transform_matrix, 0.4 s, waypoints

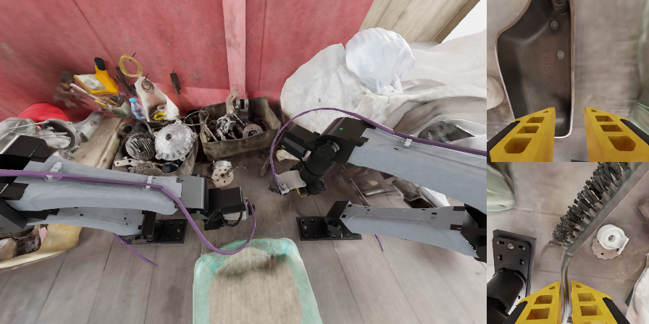R 104 -194 162, -4 2 -100, 97 26 -4, 5. L 44 69 85, 10 -11 -99, -99 -6 -10, 25. Camera -81 -7 618, 54 0 -84, -2 -100 -1
right matrix: -0.256 0.966 -0.044 0.104 0.966 0.257 0.016 -0.194 0.027 -0.038 -0.999 0.162; gripper: 0.005
left matrix: 0.047 -0.994 0.102 0.044 -0.992 -0.058 -0.111 0.069 0.116 -0.096 -0.989 0.085; gripper: 0.025

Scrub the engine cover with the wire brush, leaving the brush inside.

right matrix: -0.239 0.969 -0.058 0.099 0.970 0.236 -0.052 -0.208 -0.037 -0.068 -0.997 0.161; gripper: 0.000
left matrix: 0.216 -0.965 0.147 0.058 -0.976 -0.220 -0.007 0.123 0.039 -0.142 -0.989 0.147; gripper: 0.026
